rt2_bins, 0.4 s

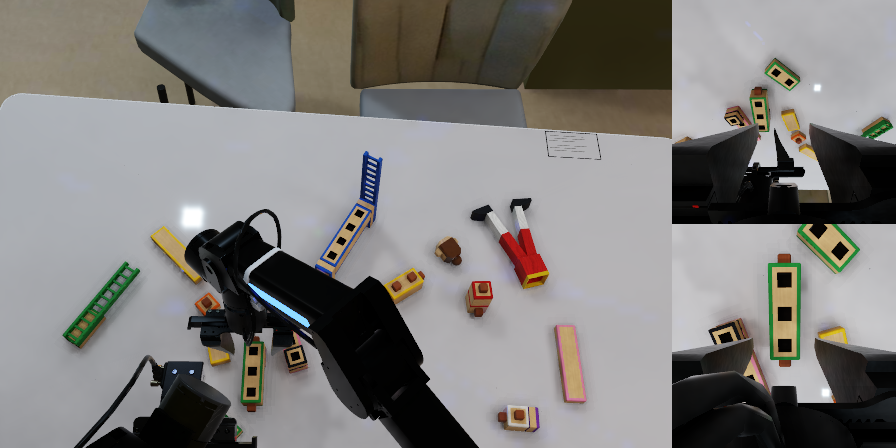R 340 99 70, -19 1 -98, 4 100 0, 59. L 188 155 184, 37 -1 -93, 4 100 0, 47. Camera 6 -11 1023, 50 -2 -86, -4 -100 1

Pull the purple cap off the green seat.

0 128 128 128 128 128 128 74 128 128 128 128 128 128 106
